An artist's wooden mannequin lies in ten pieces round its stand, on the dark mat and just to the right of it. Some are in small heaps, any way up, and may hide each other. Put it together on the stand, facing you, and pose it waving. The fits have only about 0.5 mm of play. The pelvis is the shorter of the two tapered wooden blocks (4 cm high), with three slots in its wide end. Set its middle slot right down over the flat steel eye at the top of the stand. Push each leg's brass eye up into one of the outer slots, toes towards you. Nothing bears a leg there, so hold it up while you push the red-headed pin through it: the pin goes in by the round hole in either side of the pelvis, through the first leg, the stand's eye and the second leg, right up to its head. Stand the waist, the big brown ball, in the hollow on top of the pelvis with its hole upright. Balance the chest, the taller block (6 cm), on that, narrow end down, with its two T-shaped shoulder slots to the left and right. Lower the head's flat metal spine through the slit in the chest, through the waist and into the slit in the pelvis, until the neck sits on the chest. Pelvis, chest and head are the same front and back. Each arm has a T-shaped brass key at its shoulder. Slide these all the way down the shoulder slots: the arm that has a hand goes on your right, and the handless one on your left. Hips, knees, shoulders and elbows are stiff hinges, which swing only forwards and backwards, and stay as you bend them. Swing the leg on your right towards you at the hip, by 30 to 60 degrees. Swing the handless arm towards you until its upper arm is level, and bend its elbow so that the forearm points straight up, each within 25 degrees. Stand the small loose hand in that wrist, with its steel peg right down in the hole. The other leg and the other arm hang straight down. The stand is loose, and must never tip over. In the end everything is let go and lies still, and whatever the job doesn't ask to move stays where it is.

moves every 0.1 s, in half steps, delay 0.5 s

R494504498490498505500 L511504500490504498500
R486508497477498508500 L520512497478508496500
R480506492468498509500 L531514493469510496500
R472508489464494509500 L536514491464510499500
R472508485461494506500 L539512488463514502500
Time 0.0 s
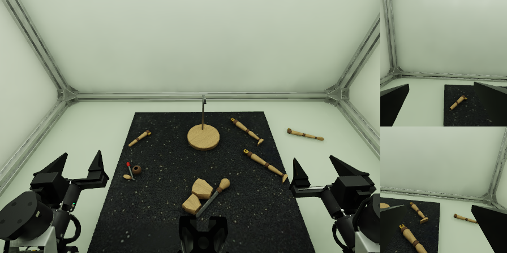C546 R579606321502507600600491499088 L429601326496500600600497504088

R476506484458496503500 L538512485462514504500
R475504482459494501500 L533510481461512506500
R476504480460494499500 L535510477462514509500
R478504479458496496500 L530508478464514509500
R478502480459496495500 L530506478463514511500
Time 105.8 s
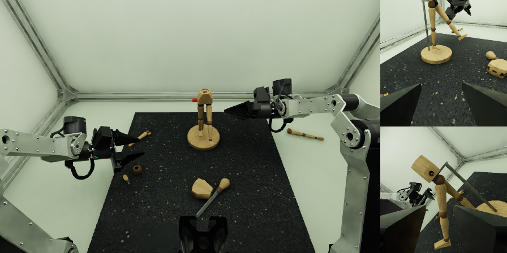C546 R529608370401509507512576564037 L456627346582542540543502410056

L482528480494496504500
L491528486495496502500
L497526486
L495522490497498503500
L497520490
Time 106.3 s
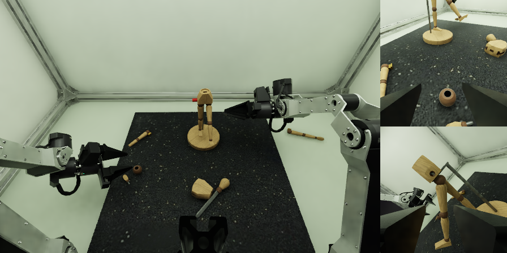C546 R529608370401509507511576564037 L447634339577547543548503412056

L498518493497498503500
L497518492
L497518492
L498514495
L499508497
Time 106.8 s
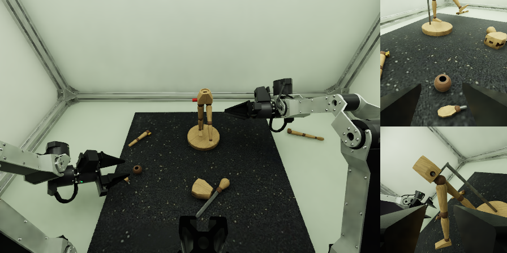C546 R529608370401509507511576564037 L445639336575549543549501413056

hold
hold
hold
L514512508499498504500
L524518516499500504500
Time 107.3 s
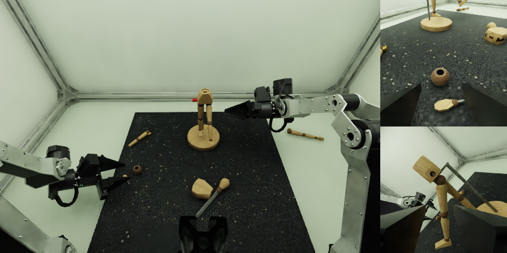C546 R529608370401509507511576564037 L445642335575550543550501413056

L533520513497504501500
L527518508
L521514506497502501500
L517512505
L516512504
L514510503
L514510503
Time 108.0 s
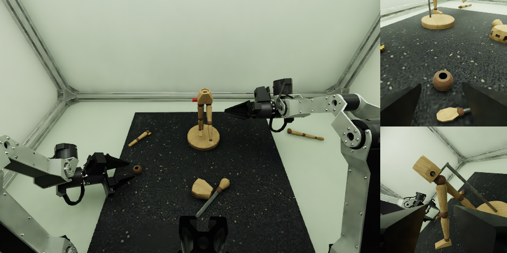C546 R529608370401509507511576564037 L449645338574552544550501414056

L514510503
L512510503
L509508499
L504504500
L503502499
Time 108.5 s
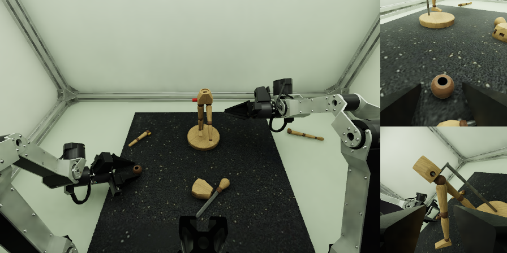C546 R529608370401509507511576564037 L452647340573552543550502413056

hold
hold
hold
L503500499498500499492
L503500499498500499492
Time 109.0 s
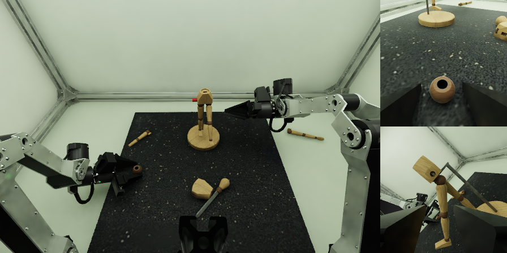C546 R529608370401509507511576564037 L453648340574552543550502413056

L502500501500500500484
L500500500500500500484
L500500500500500500484
L500500500500500500484
L500500500500500500484
L500500500500500500484
L500500500500500500492
L500500500500500500492
